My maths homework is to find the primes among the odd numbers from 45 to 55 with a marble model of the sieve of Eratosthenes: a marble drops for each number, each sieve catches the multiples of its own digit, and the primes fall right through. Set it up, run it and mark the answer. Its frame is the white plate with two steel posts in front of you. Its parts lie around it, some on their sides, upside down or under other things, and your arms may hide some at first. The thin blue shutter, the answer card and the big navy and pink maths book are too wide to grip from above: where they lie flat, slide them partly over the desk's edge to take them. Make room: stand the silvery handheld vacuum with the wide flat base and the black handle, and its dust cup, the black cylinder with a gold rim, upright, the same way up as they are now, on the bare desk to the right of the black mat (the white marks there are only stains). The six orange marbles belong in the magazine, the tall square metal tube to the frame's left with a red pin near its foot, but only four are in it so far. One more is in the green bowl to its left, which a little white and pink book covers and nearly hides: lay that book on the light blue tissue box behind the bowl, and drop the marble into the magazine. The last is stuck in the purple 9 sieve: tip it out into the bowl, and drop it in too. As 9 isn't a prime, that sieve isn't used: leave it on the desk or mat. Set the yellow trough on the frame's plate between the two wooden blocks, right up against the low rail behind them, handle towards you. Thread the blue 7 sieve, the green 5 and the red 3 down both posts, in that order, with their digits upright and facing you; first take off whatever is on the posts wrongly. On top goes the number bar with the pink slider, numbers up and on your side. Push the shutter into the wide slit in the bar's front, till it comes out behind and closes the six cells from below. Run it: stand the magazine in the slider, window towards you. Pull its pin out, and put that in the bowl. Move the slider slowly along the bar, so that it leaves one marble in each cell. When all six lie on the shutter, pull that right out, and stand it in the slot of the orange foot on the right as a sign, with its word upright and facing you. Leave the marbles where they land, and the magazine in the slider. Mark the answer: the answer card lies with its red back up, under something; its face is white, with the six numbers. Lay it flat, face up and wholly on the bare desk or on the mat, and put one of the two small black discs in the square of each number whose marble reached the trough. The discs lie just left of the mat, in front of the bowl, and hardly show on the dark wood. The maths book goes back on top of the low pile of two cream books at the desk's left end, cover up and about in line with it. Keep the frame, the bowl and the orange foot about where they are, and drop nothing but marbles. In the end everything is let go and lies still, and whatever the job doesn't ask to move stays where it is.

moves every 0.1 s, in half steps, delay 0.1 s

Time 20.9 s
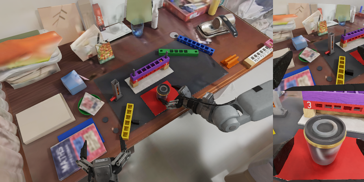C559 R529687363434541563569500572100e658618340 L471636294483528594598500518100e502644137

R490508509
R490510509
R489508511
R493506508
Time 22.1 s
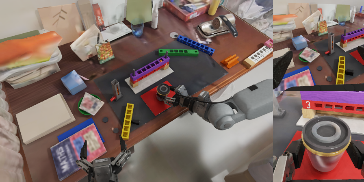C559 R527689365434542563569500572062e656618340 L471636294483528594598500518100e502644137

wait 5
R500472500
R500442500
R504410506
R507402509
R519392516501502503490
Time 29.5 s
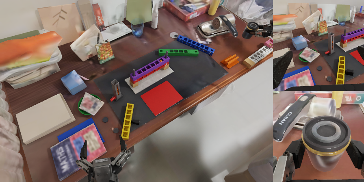C559 R664680465447543573580499559062e692623325 L471636294483528594598500518100e502644137

R507532505
R507524505
R503512503
R504510501
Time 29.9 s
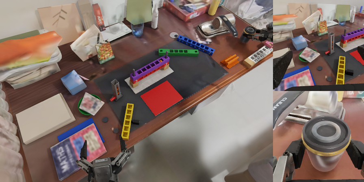C559 R664687465447543573580499560062e689627327 L471636294483528594598500518100e502644137

R501506503
R500510500
R500510500
R501510503
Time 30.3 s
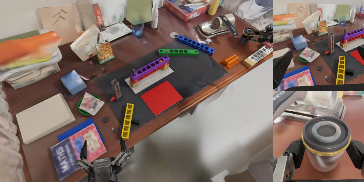C559 R664690465447543573580499559062e688629327 L471636294483528594598500518100e502644137

R501510503
R501502503501500503539
R502500501500500500539e494492504
R502500501500500500534e497490503
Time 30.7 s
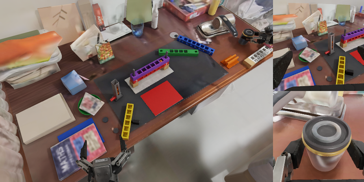C559 R664691465446542573580500559075e687630328 L471636294483528594598500518100e502644137

R501500498501500498515
hold
hold
hold
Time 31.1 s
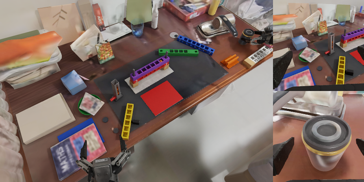C559 R664691465447542573581499559099e687629328 L471636294483528594598500518100e501644137

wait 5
R509492488 L490520520495492496500
R518486475 L481540542490482494500
R522480470 L489548550488482493500e424444541
R514482469 L494548549488484493500e423438549
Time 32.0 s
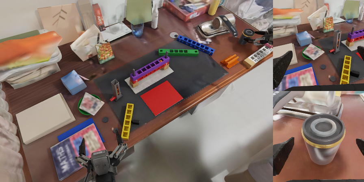C559 R668690462447543573581499559099e692626325 L467641299475532591596498527100e494640141

R512480468 L487556549488482493500
R516482470 L487552549488482493500
R507488483 L486554548488482491500
R496496494 L482552551490480494500
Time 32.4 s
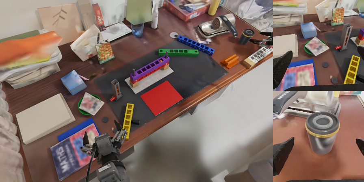C559 R672686457447542573581499559099e699622319 L464650308465541584591496540100e478629154

R494500500 L482554547490480494500
L484554547490480494500
L477554549490478494500
L479552548490480494500
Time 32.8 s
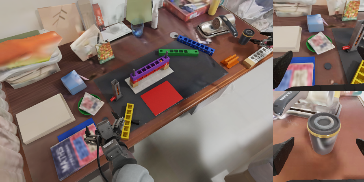C559 R671686456447542573581499559099e699621318 L460660318454547575584494554100e466620175

L477550547489480496500
L477552549489478496500
L477550547491478496500
L477550547491478496500
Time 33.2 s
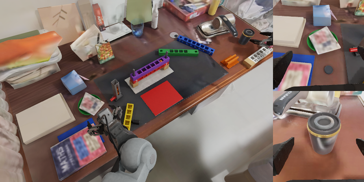C559 R671686456447542573581499559099e699621319 L456669328446554564574495567100e460614198

L476550546491476496500
L477542547493478497500
L484526530496486499500
L485522522498488499500
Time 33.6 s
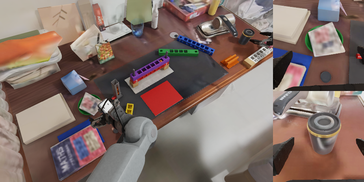C559 R671686456447542573581499559099e699621319 L452678336438559552563498577100e459612218

L486524520496488499500
L489522524496490499500
L488516519498490499500
L492514514498492499500e510486534
